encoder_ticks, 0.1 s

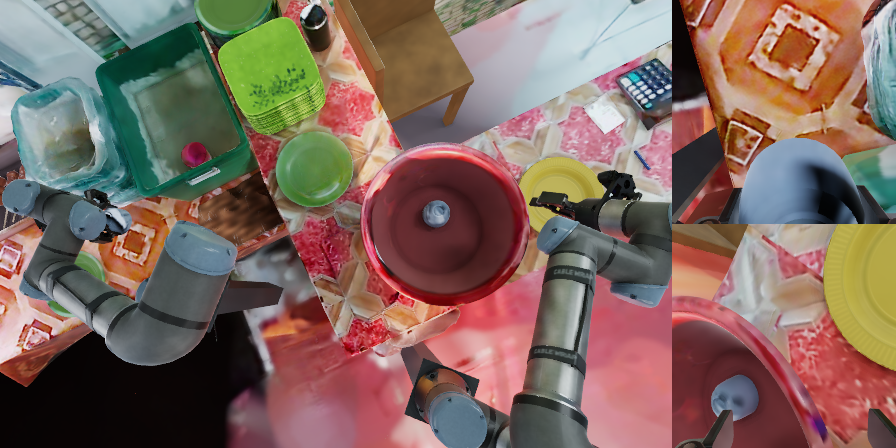R joints -95 -99 -107 -61 120 4, 532 -432 380, 9 50 -86, -13 -85 -51, 88. L joints -1 -61 -140 -69 90 -33, 135 642 318, -1 -1 -100, 85 53 -1, 75. Camera 219 -114 1382, 11 14 -98, 35 -93 -10
964,917,835,1352,3417,2093,88,2038,1351,452,1264,3075,1669,75

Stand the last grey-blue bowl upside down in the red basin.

780,774,909,1330,3574,1944,88,1871,1523,487,1059,3071,1584,36
